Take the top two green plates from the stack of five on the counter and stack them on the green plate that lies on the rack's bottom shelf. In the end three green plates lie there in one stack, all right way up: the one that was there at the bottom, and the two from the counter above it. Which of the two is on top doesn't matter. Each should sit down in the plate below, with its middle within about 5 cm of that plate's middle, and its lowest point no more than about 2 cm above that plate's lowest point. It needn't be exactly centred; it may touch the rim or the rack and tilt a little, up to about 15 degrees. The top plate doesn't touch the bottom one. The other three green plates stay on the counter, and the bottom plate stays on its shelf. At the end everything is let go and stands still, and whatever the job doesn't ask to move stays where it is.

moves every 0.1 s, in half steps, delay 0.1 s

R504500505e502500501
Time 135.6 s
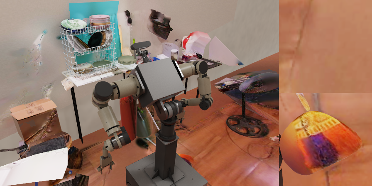C529 R596826673491599512583500556076e643722620 L430838535493599509584501555075e457717485

R518498519504502498500e510498507
R537494541511502495500e521494512
R556488561514502493500e531492518
R574482577517504492500e538488525
R589474597521504490500e547484531
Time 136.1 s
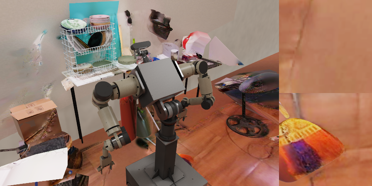C529 R607824684496598521584492554076e648720623 L430838535493599509584501555075e457717485

R598460613525504488500e552480537
R604444626528504487500e558472543
R608428638531502489500e562464548
R607408650534500489500e565454550
R603388654537498488500e565446557
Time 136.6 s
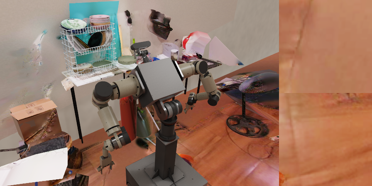C529 R635808718507589546583470546076e664712635 L430838535493599509584501555075e457717485

R591366660539494488500e566436560
R575346659539490488500e559428563
R557326657540486490500e556416563
R535312647540484490500e549408563
R510300638538480489500e541400565
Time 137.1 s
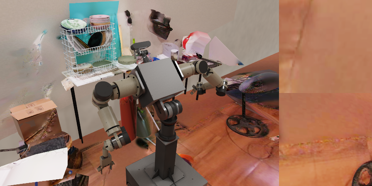C529 R655766762509564577576446536076e680692651 L430838535493599509584501554075e457717485

R483292625535474490500e532392564
R456288607534472489500e520386561
R429290590532468488500e508380560
R405302569528464487500e497378555
R386314547523464487500e484376549
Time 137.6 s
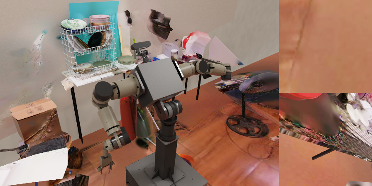C529 R643708792490535593559427534076e686661668 L430838535493599509584501554075e457717485

R368328526519462486500e473378545
R354350507515462481500e462380540
R347374488513464480500e449382534
R342394471509462479500e440384525
R347410460507464478500e437394516
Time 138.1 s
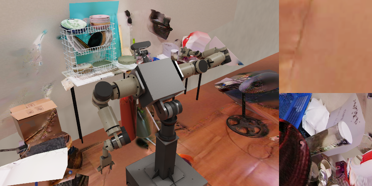C529 R603666795460525588533414539076e676628679 L430838535493599509584501554075e457717485

R352434448505468477500e430404512
R360456439502470475500e426412507
R369474433502472475500e425422501
R383488430502474475500e426430497
R397500430499476476500e426438492
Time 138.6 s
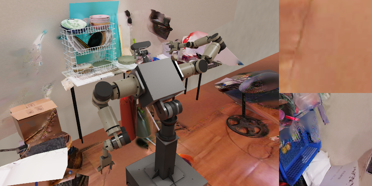C529 R564653778442534574500409542076e657603681 L430838535493599509584501554075e457717485

R410506436499480476500e430448490
R424512441501484477500e434456488
R438516445502486479500e441464488
R449518450500488481500e450474489
R460518459500492486500e456478488
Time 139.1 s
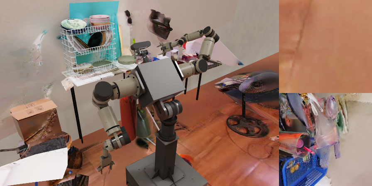C529 R543656762440547564473412540076e639590679 L430838535493599509584501554075e457717485

R470516469500494488500e464484489
R481512478499494490500e478490493
R489506488e489496498
R498502496e495498497
hold
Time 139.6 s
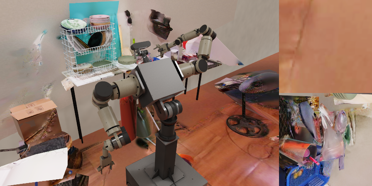C529 R536659755441553561464415539076e632587677 L430838535493599509584501555075e457717485

hold
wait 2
B502504504
B503509507
B505513510
B507517510
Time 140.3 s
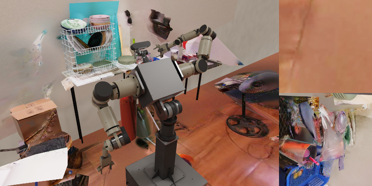C529 R535659755441553561464415539076e631587677 L429838535493599509584501555075e456717484

B508518512
B508518513
B508518513
B508518513
B508518512
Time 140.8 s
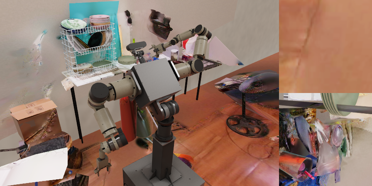C529 R523659753439553559463415538076e621587677 L424838530493599509582501557075e452717480

B508518512
B508518512
B508518513
B508518513
B508518513
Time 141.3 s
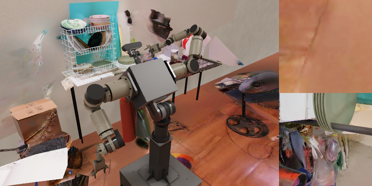C529 R511659751437553557462415537076e612587678 L418838525493599508580501559075e448717476

B508518513
B508518512
B508518512
B507518513
B507518513
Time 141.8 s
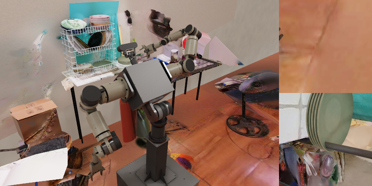C529 R499659748436553555461415535076e602587678 L413838519492599508579501562075e444717471

B508518513
B508518512
B508518512
B506513509
B504509506
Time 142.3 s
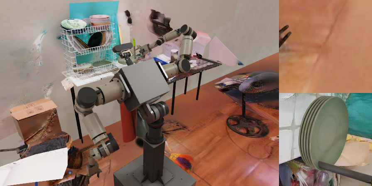C529 R487659745434553553460415534076e592587678 L407838514492599508577501564075e440717467

B503504503
hold
hold
hold
hold
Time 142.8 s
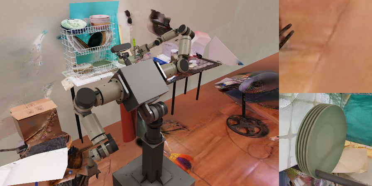C529 R484659744433553553460415534076e587586679 L406838512492599508576501565075e440717466

R498530530502510501469
R497558558503520503469
R501568564503522500478
R501568564503520500495
R501568564503520500500
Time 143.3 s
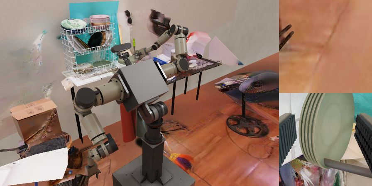C529 R484670756441550563467413538045e569586678 L406838513492599508576501565075e439717466

R501568564503522500500
R493558554502516501500
R488550548500510500500
R485538542
R481528534
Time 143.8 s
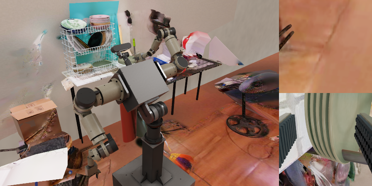C529 R482685772450548572474412540045e546595683 L406838512492599508576501565075e439717466

R488514516
R497504503
R500502500
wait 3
R492510512488502492500
R486518522476502485500
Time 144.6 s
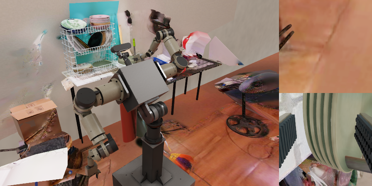C529 R479688776452551571472414543045e544599688 L406838512492599508576501565075e439717466

R485514521481500489500
R487514518485500493500
R492518509491500495500
R496516505
R503512497
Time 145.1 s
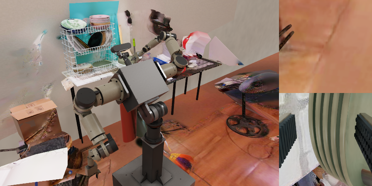C529 R477693781457564563465424554045e551603697 L406838512492599508576501565075e439717466

R505508491
R509504487
R512500484
R512500484
R512500484
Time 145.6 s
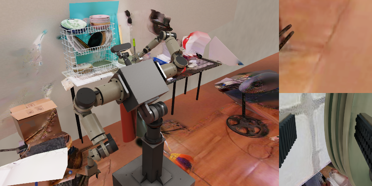C529 R479695777457564563465424554045e551601696 L406838512492599508576501565075e439717466

R512500484
R512500484
R509494487
R505488491
R503486497510500506474
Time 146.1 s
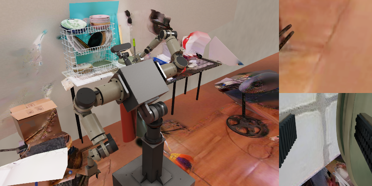C529 R481694773457564563465424554045e550599692 L406838512492599508576501565075e439717466

R500486500518500513474
R504490498524500515484
R504490498530500518500
R505494497531500516500
R505496497530500518500
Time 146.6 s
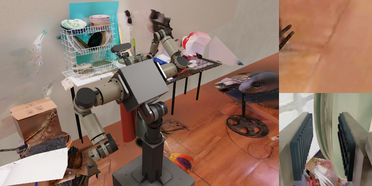C529 R482689773449541575479409535020e537601683 L406838513492599508576501565075e439717466

R505504497516500509500
R504508498
hold
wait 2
R492504509
R486508520
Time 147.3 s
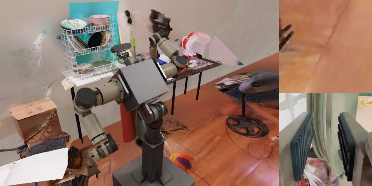C529 R482689773447530579484405525020e529607683 L406838512492599508576501565075e439717466

R486508522497500500500
R487508521
R488506516500500500481
R490506515500500500481
R493504508500500500492
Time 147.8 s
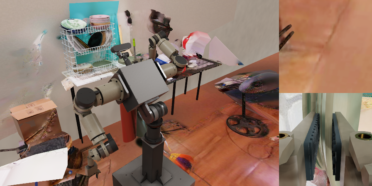C529 R478691778447531579484405526007e529610686 L406838513492599508576501565075e439717466

hold
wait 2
R501500498
R501498498
R501490498
R503484497
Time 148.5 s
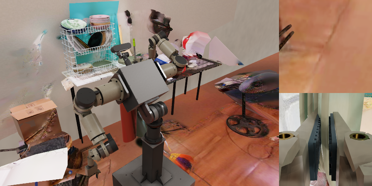C529 R478691779447531579484405526006e529610686 L406838513492599508576501565075e439717466

R504476493
R506472490
R509468487
R510466485
R507478492
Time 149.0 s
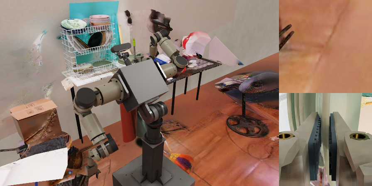C529 R480685776447532579483405527006e531604683 L406838512492599508576501565075e439717466

R501492498
hold
hold
R505488460500498500496
R514478420498496499496
R510474411
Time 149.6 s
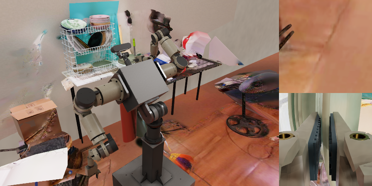C529 R482682769446532578483405527006e533600678 L406838512492599508576501565075e439717466

R506474413499496502496
R490478410
R479480408498496499496
R462484407498494499496
R446486409500494500496
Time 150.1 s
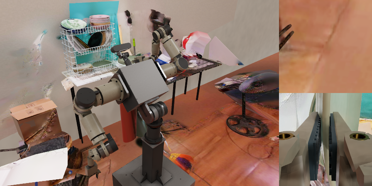C529 R480676744444534575481406528006e534592658 L406838513492599508576501565075e439717466

R434490412500494500496
R428492418500494500496
R417492424501494498496
R411494432
R408496448500496500496e480518467
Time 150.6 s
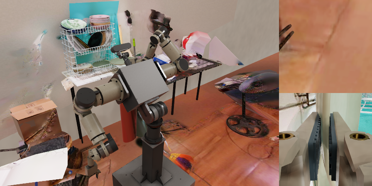C529 R460675721441535573479406528005e529594636 L406838513492599508576501565075e439717466

R405496461e480516493
R410500486497498500496
R413500507498496499496
R418500535497498497496
R419500552
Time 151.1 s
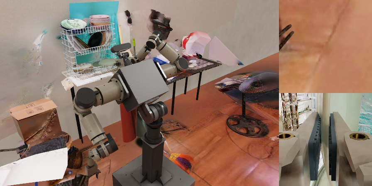C529 R435674717439536571478407528005e521601633 L406838513492599508576501565075e439717466

R428500559498500499496
R435504563495500496496e466540555
R451506563495502496496e471538552
R468510562494502495496
R477514557494500495496
